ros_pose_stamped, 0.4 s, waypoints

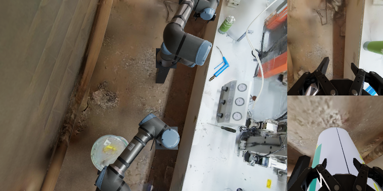R -470 -565 -389, 10 66 -74, -95 28 12, 88. L 245 542 137, 0 0 -100, 97 -22 0, 87. Camera -165 -284 1435, 0 20 -98, 100 2 0
right_pose: {position: {x: -0.4700, y: -0.5654, z: -0.3887}, orientation: {x: -0.543, y: 0.758, z: 0.257, w: 0.253}}
right_gripper: {position: 0.0876}
left_pose: {position: {x: 0.2445, y: 0.5423, z: 0.1373}, orientation: {x: -0.782, y: -0.623, z: 0.003, w: 0.000}}
left_gripper: {position: 0.0868}

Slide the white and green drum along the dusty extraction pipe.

right_pose: {position: {x: -0.4610, y: -0.5519, z: -0.3861}, orientation: {x: -0.549, y: 0.752, z: 0.258, w: 0.257}}
left_pose: {position: {x: 0.2445, y: 0.5425, z: 0.1373}, orientation: {x: -0.782, y: -0.623, z: 0.003, w: 0.000}}
left_gripper: {position: 0.0876}
